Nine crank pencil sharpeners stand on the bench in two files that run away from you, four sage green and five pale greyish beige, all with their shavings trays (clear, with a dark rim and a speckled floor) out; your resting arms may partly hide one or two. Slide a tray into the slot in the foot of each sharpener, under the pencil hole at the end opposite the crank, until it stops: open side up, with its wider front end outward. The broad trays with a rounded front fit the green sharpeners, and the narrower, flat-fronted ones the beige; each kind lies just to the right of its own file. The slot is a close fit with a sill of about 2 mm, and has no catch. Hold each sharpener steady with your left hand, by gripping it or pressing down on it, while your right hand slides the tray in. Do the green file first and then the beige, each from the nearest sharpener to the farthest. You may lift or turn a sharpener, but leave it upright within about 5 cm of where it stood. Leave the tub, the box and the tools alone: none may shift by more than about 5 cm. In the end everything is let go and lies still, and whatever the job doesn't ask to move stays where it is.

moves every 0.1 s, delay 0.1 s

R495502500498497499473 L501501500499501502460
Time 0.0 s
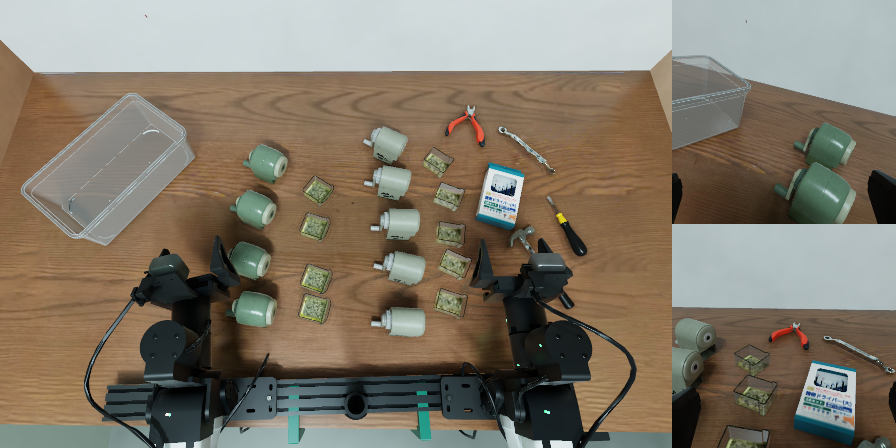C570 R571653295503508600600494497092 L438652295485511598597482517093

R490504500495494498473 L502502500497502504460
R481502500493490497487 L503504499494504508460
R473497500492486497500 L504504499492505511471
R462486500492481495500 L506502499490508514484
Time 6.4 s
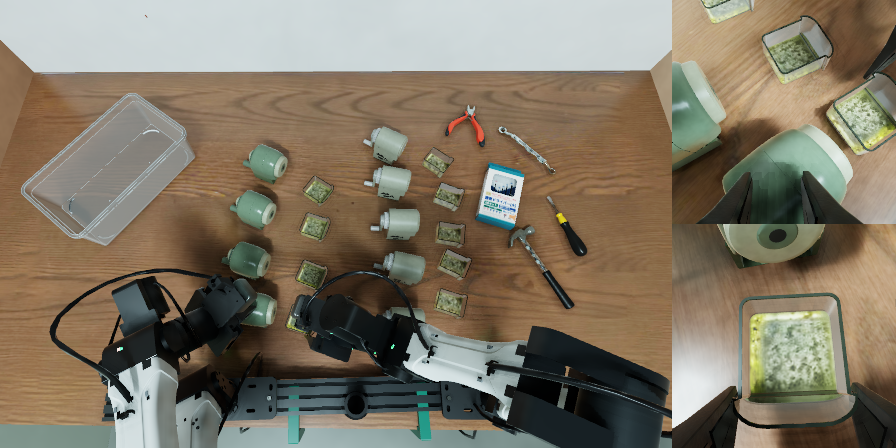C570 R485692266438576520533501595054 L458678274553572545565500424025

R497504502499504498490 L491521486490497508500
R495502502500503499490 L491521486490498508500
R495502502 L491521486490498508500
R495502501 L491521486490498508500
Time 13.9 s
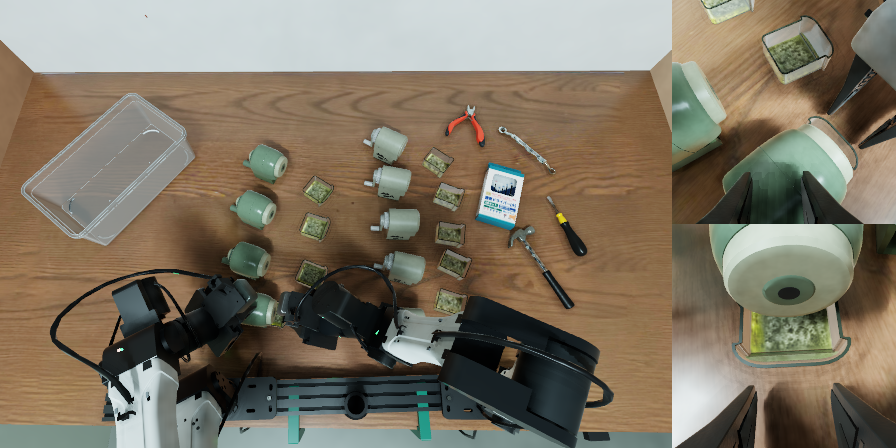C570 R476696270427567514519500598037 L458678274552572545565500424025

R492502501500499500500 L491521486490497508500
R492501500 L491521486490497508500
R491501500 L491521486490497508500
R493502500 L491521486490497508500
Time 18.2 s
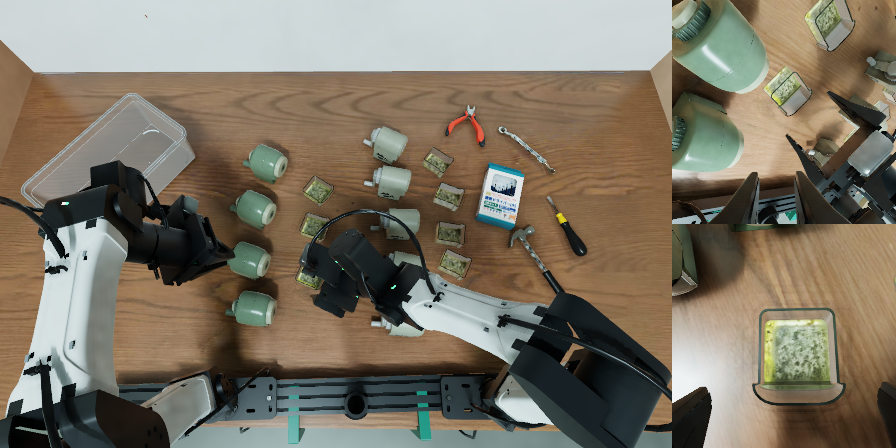C570 R490687288442578523537500593082 L453657290551586507572453551019

R506499496 L491508521468462506500
R506499496 L492511521470465507500
R505499497 L493515520476470508500
R502499498 L493518521480474509500
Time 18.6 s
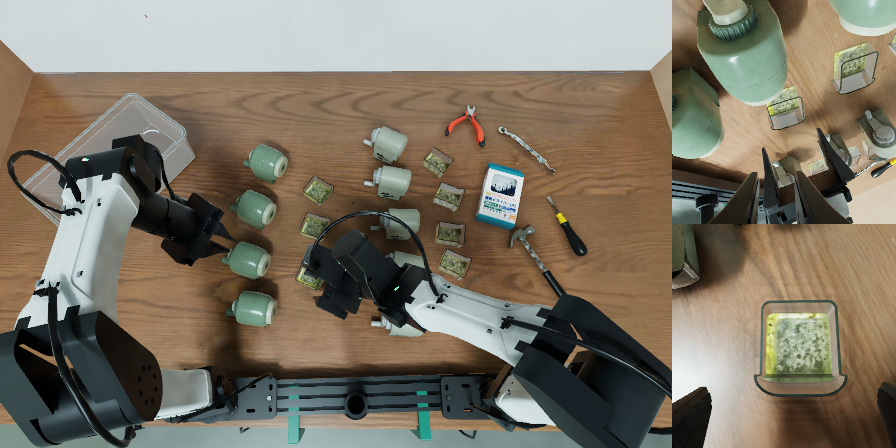C570 R491688287442578522536500593082 L452662298548588493547481586019

L495524511483481508500
L496528504485486507500
L495523496489492504500
L495519489491496502500
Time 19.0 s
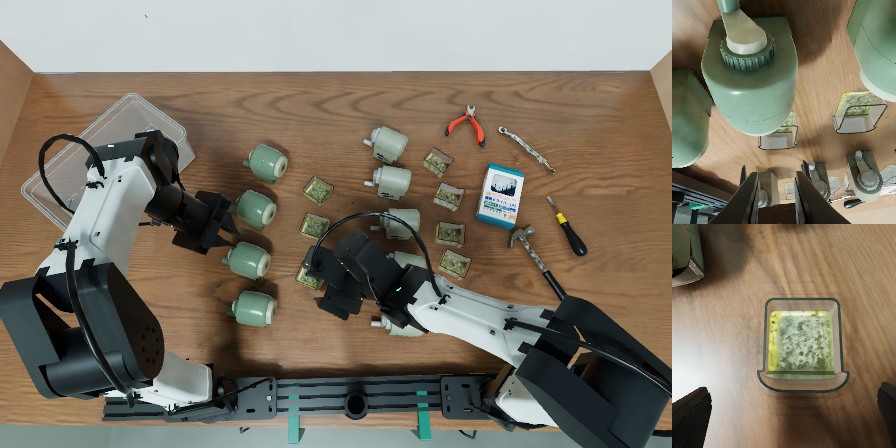C570 R491687286441578522535500594082 L452670300546588486535497594019

L494511492494497502500
L494506496497498503500
L495504498498498503500
L495503498498498503500
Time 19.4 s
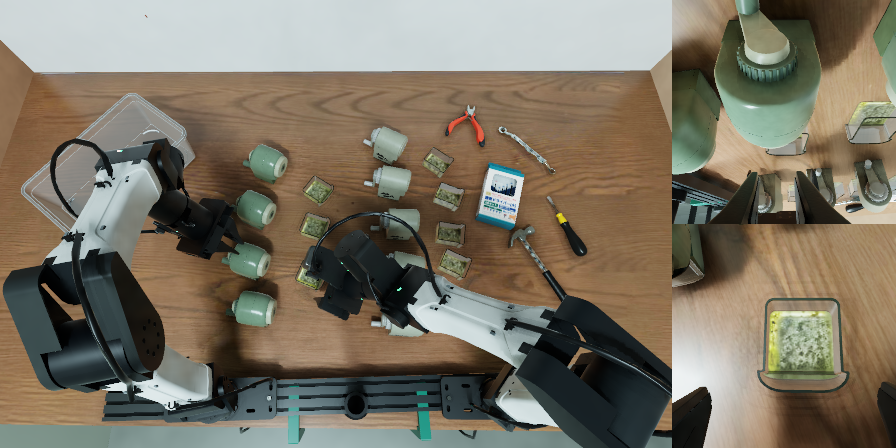C570 R491687286441578522535500594082 L452672298546587484535499594019

L494502498498498503500
L494502498498498503500
L495502499498498503500
L496501499
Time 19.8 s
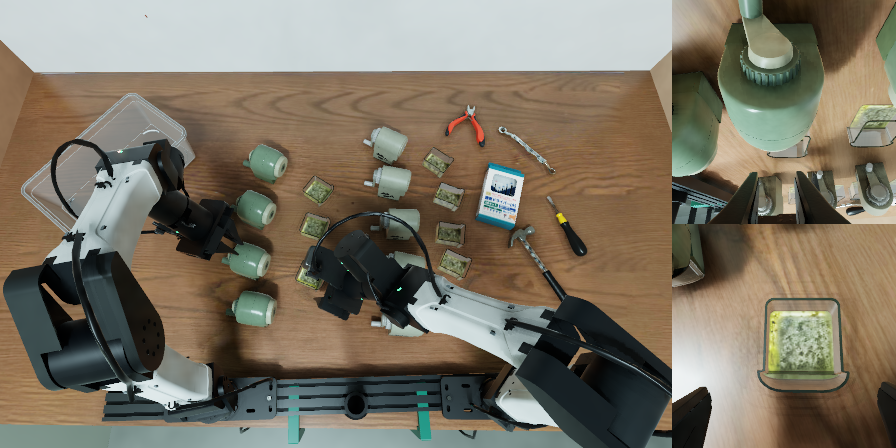C570 R491687286441578522535500594082 L452673298545588483534501594019

L497501499
hold
hold
hold
